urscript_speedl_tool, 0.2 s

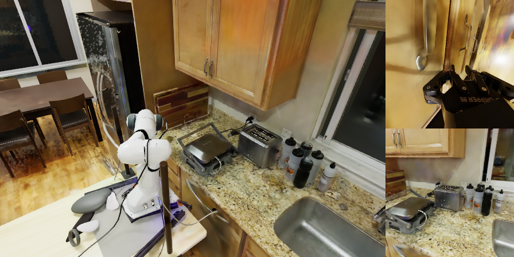R -319 1283 1460, 49 83 27, -61 55 -57, 36. Camera 1060, 0 55 84, 100 0 0

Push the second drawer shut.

speedl(in_tool([0.000, -0.024, 0.016, -0.01, 0.00, -0.01]), a=5)
rq_move(145)
